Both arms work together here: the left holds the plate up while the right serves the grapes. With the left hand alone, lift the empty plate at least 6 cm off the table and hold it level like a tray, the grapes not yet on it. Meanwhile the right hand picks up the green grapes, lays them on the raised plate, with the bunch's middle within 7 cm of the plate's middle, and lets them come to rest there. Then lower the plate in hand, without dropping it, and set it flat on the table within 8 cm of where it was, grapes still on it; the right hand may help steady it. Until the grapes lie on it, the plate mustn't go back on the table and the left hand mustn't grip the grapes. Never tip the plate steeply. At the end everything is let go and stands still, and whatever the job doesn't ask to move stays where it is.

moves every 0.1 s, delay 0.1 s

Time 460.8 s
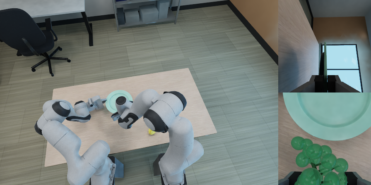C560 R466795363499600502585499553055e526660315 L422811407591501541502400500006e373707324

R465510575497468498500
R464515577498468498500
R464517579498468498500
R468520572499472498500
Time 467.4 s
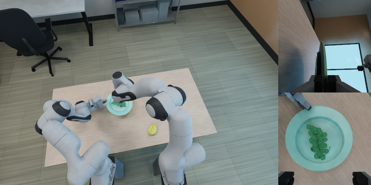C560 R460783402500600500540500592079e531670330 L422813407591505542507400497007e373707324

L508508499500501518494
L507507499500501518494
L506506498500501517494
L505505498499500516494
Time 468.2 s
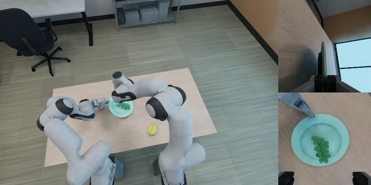C560 R460783402500600500540500592079e531670330 L426818407588523541527404495006e378703327

L495514500498507526495
L493516500497510529495
L492518499496513531495
L490518499495514532495
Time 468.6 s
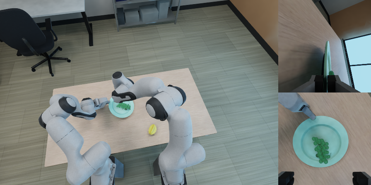C560 R460783402500600500540500592079e531670330 L426822407585537538542409494006e381700330

L488519500493514531494
L487519502492512530494
L486519504492511528493
L486518506492510527493
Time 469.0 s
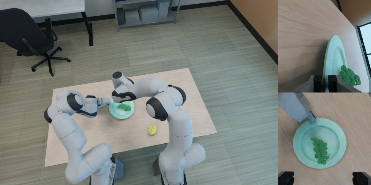C560 R460783402500600500540500592079e531670330 L426829406577560524563423491008e391697335

L487517506492509525492
L487516507492508524492
L488513508493507522491
L488511508493507521491
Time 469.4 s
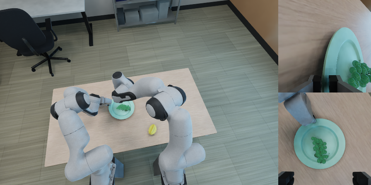C560 R460783402501600500540500592079e531670330 L425834405567574512575434490010e400697339

L489509509495505519491
L489507510496504517491
L490506510497503515491
L490505510498503513491
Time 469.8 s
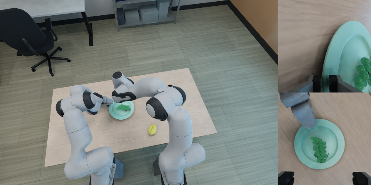C560 R460783402501600500540500592079e531670330 L424837404558581503581442490010e407697342

L490503511499502511491
L491502512500501510491
L491501512501500508491
L491501512501500508491
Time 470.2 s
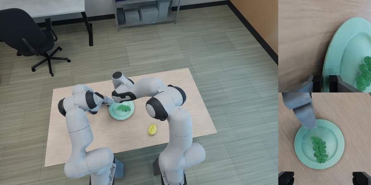C560 R460783402501600500540500592079e531670330 L424838404555583500583445490010e409697342

L491501512501500508514
L493500511501500507513
L496500509501500504513
L500500504
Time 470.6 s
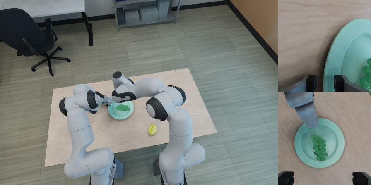C560 R460783402501600500540500592079e531670330 L421838406550587500586450489024e411697343

hold
L500502498
L499502498
hold
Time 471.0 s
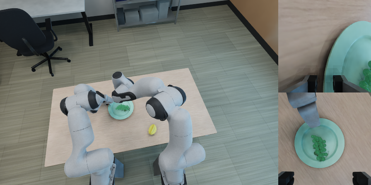C560 R460783402501600500540500592079e531670330 L421838407549587500587451489021e412697343

hold
hold
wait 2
L498496501
L497493500
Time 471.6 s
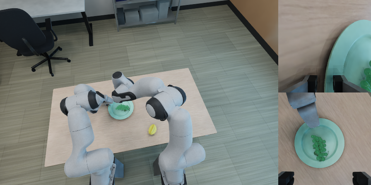C560 R460783402501600500540500592079e531670330 L421839407549587500587451489021e412698343

L493487500
L491481500
L487471499500500499505
L484461498499500499505
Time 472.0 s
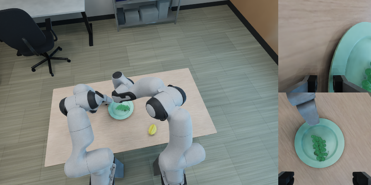C560 R460783402501600500540500592079e531670330 L419838408548588501587452489022e411697343

L482453495499500499516
L481447491498501498514
L482446488498501498522
L483447486497501498513
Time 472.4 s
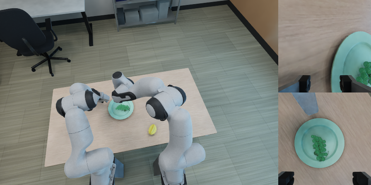C560 R460783402501600500540500592079e531670330 L413828411548588503587453488041e409691340

L487453485497500498517
L490460485497500499507
L495469485497500499506
L498475485497501498500
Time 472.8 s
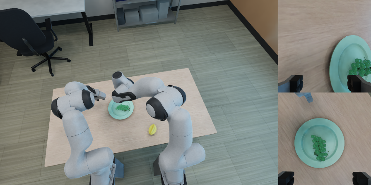C560 R460783402501600500540500592079e531670330 L407817411548588503587453489060e408684336

L502482485497501498500
L503486486497501498500
L504489487
L504489488
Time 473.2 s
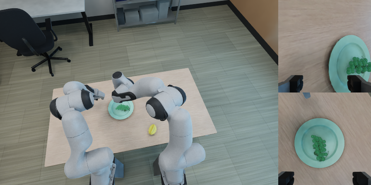C560 R460783402501600500540500592079e531670330 L406815410548588502587453488060e408682335

L504489488
L504489488
L503490490
L502492493
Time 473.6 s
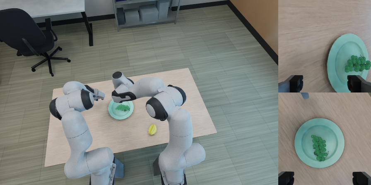C560 R460783402501600500540500592079e531670330 L406814408549587501587451489060e408681334

L502495496
L501498498
hold
L500503501
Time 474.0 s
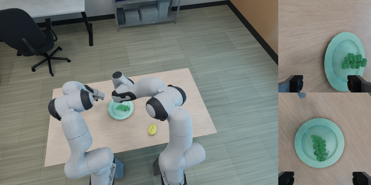C560 R460783402501600500540500592079e531670330 L407811406550587500586451489060e409679333

L500503502
L500503503
L500503503
L500503503
L500503503
L500503503
L500503503
L499503503
L499503503
L499503503
L499502503
L499501502
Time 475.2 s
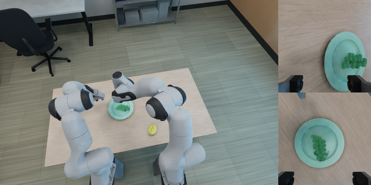C560 R460783402501600500540500592079e531670330 L407812406550587500586451489060e409679333

hold
hold
hold
hold
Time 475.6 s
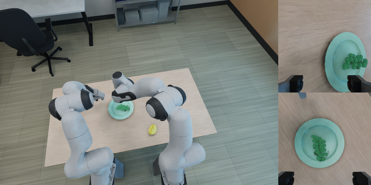C560 R460783402501600500540500592079e531670330 L407812407549587500586451489060e409679333

hold
hold
hold
hold
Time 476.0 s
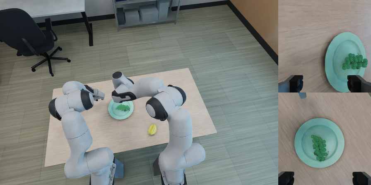C560 R460783402501600500540500592078e531670330 L407812407549587500586451489060e409679333

hold
hold
hold
hold
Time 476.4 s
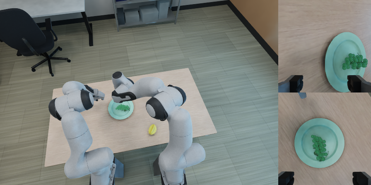C560 R460783402501600500540500592078e531670330 L407812407549587500586451489060e409679333

hold
hold
hold
hold
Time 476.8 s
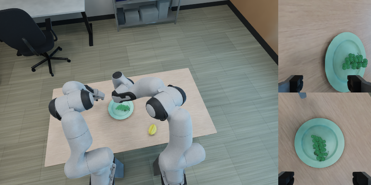C560 R460783402501600500540500592078e531670330 L407812407549587500586451489060e409679333

done
